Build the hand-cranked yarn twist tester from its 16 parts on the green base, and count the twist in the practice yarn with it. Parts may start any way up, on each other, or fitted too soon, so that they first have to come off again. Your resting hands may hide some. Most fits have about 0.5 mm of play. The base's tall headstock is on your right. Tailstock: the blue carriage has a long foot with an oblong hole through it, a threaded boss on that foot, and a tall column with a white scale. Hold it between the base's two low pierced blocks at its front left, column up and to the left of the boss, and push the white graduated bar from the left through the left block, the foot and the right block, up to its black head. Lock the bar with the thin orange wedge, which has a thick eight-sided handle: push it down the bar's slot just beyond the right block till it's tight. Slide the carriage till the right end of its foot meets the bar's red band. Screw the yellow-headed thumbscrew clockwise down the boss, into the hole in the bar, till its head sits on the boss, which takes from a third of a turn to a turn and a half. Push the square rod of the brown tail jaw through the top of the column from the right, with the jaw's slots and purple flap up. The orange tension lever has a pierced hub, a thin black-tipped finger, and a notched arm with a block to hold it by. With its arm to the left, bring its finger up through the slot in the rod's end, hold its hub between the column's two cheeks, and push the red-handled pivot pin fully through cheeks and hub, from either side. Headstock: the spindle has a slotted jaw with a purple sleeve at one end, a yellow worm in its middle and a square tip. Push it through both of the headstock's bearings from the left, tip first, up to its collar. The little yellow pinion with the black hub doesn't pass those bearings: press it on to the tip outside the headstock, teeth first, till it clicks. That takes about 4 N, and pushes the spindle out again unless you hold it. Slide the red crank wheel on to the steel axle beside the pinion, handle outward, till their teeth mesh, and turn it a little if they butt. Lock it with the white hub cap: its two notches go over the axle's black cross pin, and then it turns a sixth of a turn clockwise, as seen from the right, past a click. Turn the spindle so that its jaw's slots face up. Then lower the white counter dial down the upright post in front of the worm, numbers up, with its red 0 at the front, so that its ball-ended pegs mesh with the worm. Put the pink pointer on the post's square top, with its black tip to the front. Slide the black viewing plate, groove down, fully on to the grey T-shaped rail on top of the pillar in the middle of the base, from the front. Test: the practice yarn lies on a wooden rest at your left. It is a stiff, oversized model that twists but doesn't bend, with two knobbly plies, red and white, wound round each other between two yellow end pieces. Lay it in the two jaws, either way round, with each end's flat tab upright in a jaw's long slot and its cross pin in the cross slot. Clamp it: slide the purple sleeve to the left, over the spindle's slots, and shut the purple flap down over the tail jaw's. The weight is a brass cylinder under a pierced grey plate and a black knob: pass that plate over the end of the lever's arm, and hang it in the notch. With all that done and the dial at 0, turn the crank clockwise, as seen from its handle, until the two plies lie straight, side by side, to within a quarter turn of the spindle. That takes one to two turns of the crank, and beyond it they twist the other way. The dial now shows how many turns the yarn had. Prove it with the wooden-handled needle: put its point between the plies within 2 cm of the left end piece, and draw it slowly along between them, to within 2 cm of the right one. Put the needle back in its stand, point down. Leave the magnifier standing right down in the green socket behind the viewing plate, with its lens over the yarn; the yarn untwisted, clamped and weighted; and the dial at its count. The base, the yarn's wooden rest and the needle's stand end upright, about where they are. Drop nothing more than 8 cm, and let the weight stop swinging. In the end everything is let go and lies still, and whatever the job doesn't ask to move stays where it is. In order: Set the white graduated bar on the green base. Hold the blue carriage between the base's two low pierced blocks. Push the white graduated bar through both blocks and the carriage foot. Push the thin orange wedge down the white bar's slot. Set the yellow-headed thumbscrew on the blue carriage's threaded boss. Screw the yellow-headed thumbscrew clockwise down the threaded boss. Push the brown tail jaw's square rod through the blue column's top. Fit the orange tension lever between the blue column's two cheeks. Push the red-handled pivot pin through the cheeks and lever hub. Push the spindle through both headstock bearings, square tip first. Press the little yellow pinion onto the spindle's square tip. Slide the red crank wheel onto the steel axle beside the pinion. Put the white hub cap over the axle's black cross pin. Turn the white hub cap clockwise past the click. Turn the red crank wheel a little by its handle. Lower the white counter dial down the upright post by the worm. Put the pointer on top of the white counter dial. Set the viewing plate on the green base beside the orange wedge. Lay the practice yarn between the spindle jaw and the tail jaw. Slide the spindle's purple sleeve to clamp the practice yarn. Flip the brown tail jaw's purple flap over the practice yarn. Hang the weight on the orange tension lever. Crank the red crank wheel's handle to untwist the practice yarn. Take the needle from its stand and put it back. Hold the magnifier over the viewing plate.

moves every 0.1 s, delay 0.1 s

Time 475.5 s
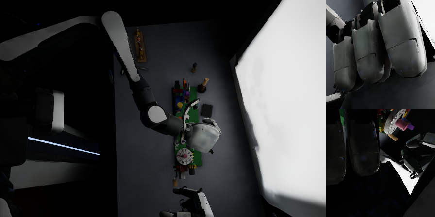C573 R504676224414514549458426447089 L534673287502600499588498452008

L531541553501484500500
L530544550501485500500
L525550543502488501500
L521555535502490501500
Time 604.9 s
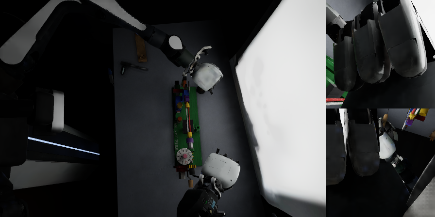C573 R537663245483598506438494422089 L544685344498600500573501432014

L500505500
L499507500
L499508499
L499508499
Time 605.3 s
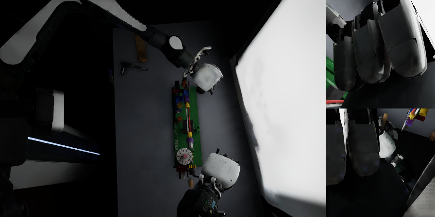C573 R537663245483598506438494422089 L545687344499600500573501432014

L499508500
L499508500
L499508500
L499507500
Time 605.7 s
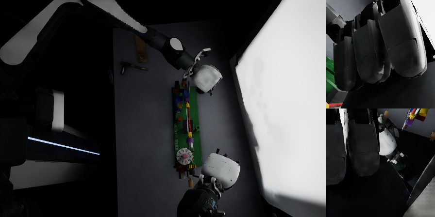C573 R537663245483598506438494422089 L545689344499600500573501432014

L499508499
L499508500
L499508500
L499508500
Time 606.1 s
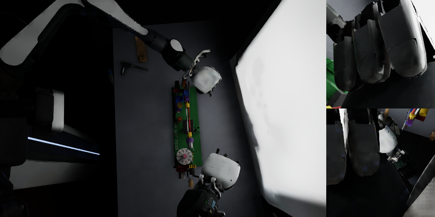C573 R537663245483598506438494422089 L545691344499600500573501432014

L499508500
L499508499
L499508500
L499508500
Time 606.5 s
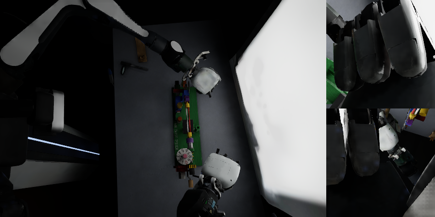C573 R537663245483598506438494422089 L545694344499600499573501432014

L499508500
L499505500
L499502499
hold
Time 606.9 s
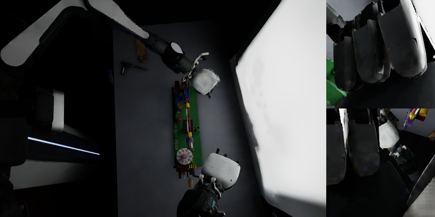C573 R537663245483598506438494422089 L545696343498600499573501432014

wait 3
L499501500500500500534
L499501500500500500534
L499501501500500500526
L500500501500500500515
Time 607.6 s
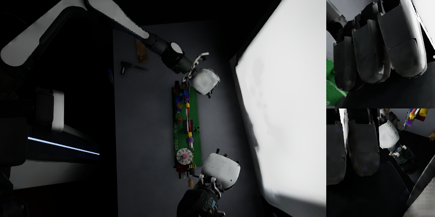C573 R537663245483598506438494422089 L545696344499600499573501432029

L500500500500500500510
L500500500500500500507
L500500500499500500505
hold
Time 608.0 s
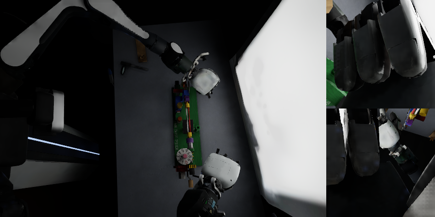C573 R537663245483598506438494422089 L545696344499600499573501432038

hold
hold
hold
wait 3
R478494514510502505460 L500490500
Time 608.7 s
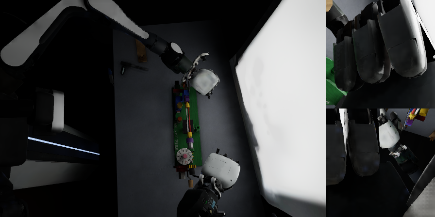C573 R537663245483598506438494422090 L544696343498600499573500432038

R456488529520503510460 L501479500
R446484536523502510460 L503471502
R446483534521503509467 L503470504
R454483540520504505479 L502466505
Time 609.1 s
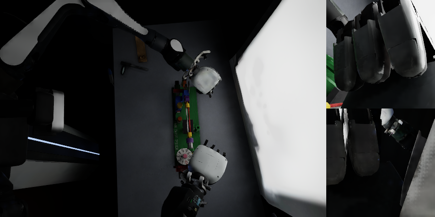C573 R522659257471590531435505424047 L544690342497600497573500432038

R460483547519503500490 L502461504
R476486557515497489500 L504472504503501497500
R488489566511492480500 L504487505503501497500
R491491572510486476500 L500499502
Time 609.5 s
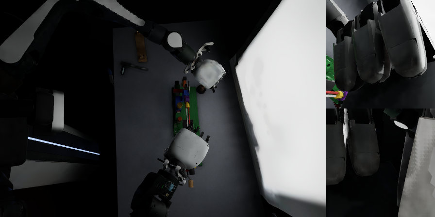C573 R511651275477582553434527430033 L545679343498600498573500432038

R486492576509481475500
R474495575508477478500
R466497573509476480500
R457501567508474482500
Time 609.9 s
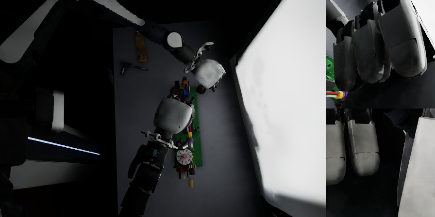C573 R507647300495581558467554422033 L545679343498600498573500432038

R451505563507473483500
R447511557506473483500
R444515552505472483500
R443524547503472483500
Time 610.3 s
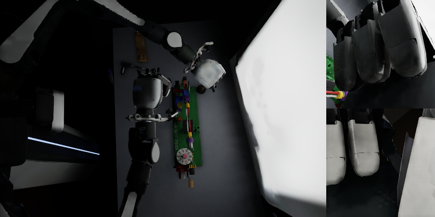C573 R491648321497577563513563423033 L545679343498600498573500432038

R444528544502473482500
R446535540501475481500
R448540538500476480500
R450546535499477479500
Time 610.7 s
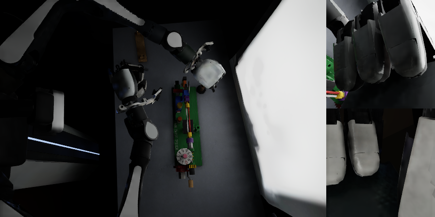C573 R473659336499578563556553436033 L545679343498600498573500432038

R453549533499478478500
R457552532499479478500
R460554531498480477500
R464555530498482476500
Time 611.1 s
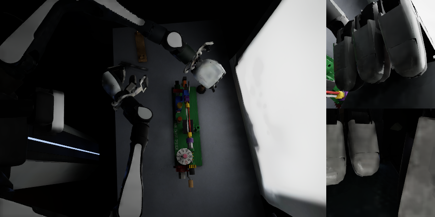C573 R459679346509578562587525456033 L545679343498600498573500432038

R466554530499482476500
R476533521500489487500
R484512511500496498500
R492501504
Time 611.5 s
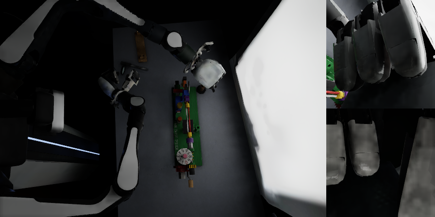C573 R450696354519575563596499473033 L545679343498600498573500432038

R498499501
hold
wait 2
R498502515
R496504527
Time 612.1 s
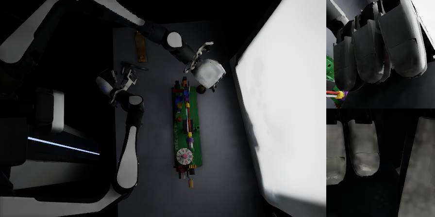C573 R449696355517575563597499474033 L545679343498600498573500432038

R494504533
R490502524
R491507516
R495512510
